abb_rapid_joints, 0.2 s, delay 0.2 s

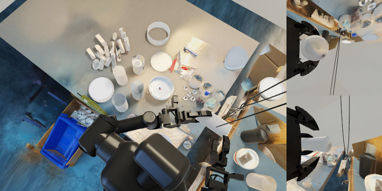R joints 46 -24 -12 -133 -117 12 -4, 374 -227 277, 92 35 -17, -18 -1 -98, 105. L joints -2 17 -38 -109 110 8 15, 430 -120 260, 64 -76 -13, 19 -1 98, 83. Camera 60 57 1280, 23 18 -96, 60 -80 0
T_ROB_R: MoveAbsJ [45.5,-23.9,-12.3,-133.2,-116.9,12.3,-3.7], vmax, fine, tool0;
T_ROB_R: g_MoveTo 105.2;
T_ROB_L: MoveAbsJ [-1.7,17.1,-37.8,-108.9,109.6,7.7,14.5], vmax, fine, tool0;
T_ROB_L: g_MoveTo 82.7;

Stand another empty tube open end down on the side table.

T_ROB_R: MoveAbsJ [45.5,-23.9,-12.2,-133.2,-116.8,12.2,-3.8], vmax, fine, tool0;
T_ROB_L: MoveAbsJ [-1.9,16.9,-37.7,-109.2,109.7,7.8,14.1], vmax, fine, tool0;
T_ROB_L: g_MoveTo 65.5;
